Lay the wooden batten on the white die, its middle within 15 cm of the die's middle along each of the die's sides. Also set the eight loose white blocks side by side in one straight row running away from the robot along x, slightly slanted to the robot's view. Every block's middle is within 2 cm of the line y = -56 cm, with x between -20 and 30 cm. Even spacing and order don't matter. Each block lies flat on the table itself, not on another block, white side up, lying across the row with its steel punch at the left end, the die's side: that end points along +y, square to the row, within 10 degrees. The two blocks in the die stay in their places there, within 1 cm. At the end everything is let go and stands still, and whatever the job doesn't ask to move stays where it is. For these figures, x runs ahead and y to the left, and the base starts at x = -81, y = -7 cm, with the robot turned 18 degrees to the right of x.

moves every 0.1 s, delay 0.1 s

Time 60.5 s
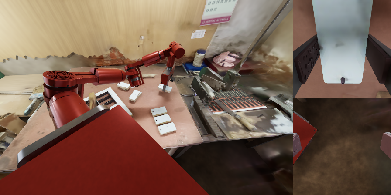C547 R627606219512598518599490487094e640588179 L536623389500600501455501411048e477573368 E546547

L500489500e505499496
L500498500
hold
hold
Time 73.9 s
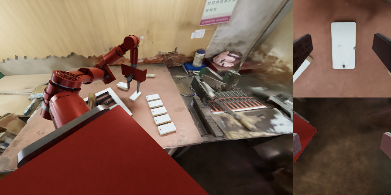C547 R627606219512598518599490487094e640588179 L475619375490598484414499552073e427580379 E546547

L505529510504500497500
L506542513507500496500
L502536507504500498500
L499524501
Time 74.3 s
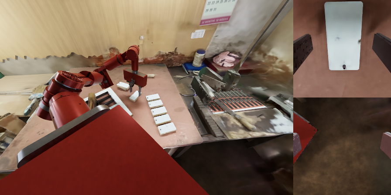C547 R627606219512598518599490487094e640588179 L477635378494599490415500552073e424587377 E546547

L499516499
L500512499
L500506500500500501460
L500501500500500501460
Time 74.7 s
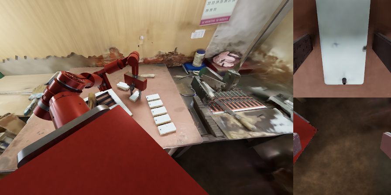C547 R627606219512598518599490487094e640588179 L477639378493599490415499552053e422589375 E546547

L500500499500500500460
L500500500500500500460
L500500500500499500460
L500499500500499500460
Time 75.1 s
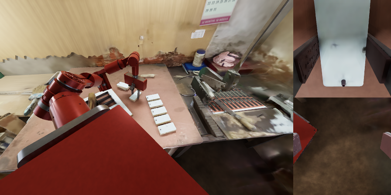C547 R627606219512598518599490487094e640588179 L477639378493599491415499552048e423589376 E546547

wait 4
L500492500
L500484501
L501469502
L502457502
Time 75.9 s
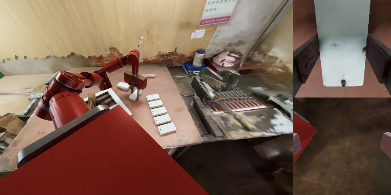C547 R627606219512598518599490487094e640588179 L477632379493599491414499552048e424586377 E546547

L502465502
L501477502
L501489501
L501497500
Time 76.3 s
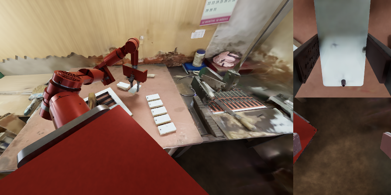C547 R627606219512598518599490487094e640588179 L477621379494599491414499552048e427580379 E546547

Le497495501
Le496496501
hold
hold
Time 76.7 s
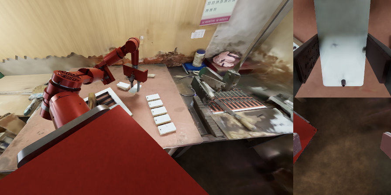C547 R627606219512598518599490487094e640588179 L478621379494599490415500552048e427579380 E546547

hold
hold
L507500503500495500490
L515500506500490500490
L519500507500475499490
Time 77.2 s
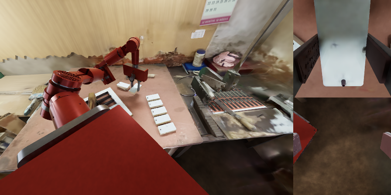C547 R627606219512598518599490487094e640588179 L480621381494599490411499545048e429579380 E546547

L520500507500461499490
L518500507500459500490
L518499507500459500490
L517499506500459500490
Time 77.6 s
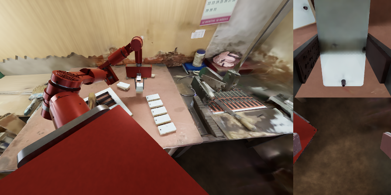C547 R627606219512598518599490487094e640588179 L488621384501599489401499484048e433581379 E546547

L518500506500459500490
L517500507500459500490
L517500507500459499490
L517501506500459500490
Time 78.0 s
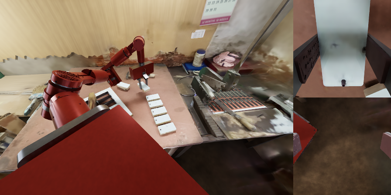C547 R627606219512598518599490487094e640588179 L496621387509599493438500422048e439584378 E546547

L517502506500459500490
L517504507501460500490
L516506507500459500490
L515511506500459500490
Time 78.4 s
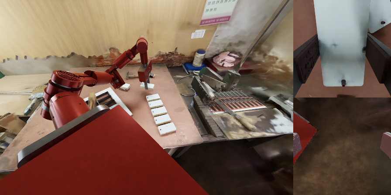C547 R627606219512598518599490487094e640588179 L503623390511599499489500401048e443588376 E546547

L514517505500460500490
L509527503500476500490
L504536501501492500490
L501528500
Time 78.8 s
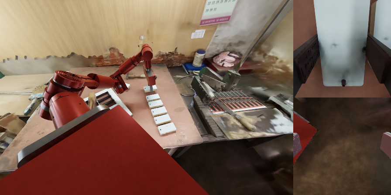C547 R627606218512598518599490487094e640588179 L507634391511599504527501404048e447594372 E546547

L499517500
L500506500500500500514
L500501500500500500511
L500500500500500500507
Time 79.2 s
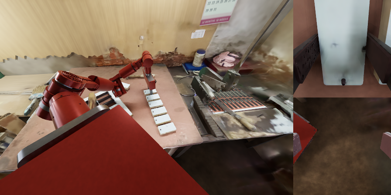C547 R627606219512598518599490487094e640588179 L507639391511599504528501404061e445598370 E546547

hold
hold
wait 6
L500490500
L500480500
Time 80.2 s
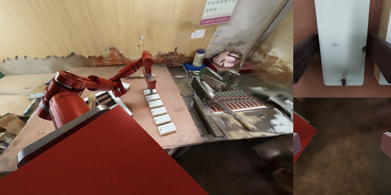C547 R627606219512598518599490487094e640588179 L507636391511599504528501404059e446595372 E546547

L492462502500503500500
L484448504500505500500
L461460510500516501514
L441478514500526501514
